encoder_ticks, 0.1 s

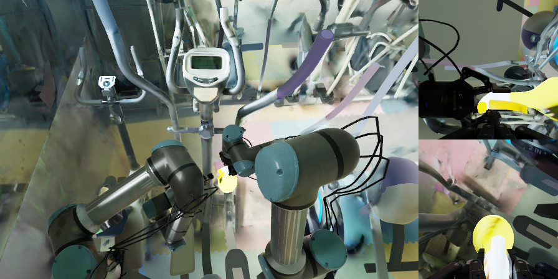R joints 105 -69 127 -148 -90 -102, 412 -137 968, 0 0 -100, -89 -45 0, 32. L joints 28 -13 122 -289 -91 -90, 374 -47 995, 46 -89 0, 0 0 -100, 1. Camera -132 -24 2043, 56 -2 -83, -6 -100 -1
3243,1261,3489,370,1024,893,32,2364,1895,3435,-1235,1016,1025,1

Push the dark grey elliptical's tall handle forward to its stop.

3243,1261,3489,370,1024,893,0,2415,1802,3542,-1259,1018,1029,0
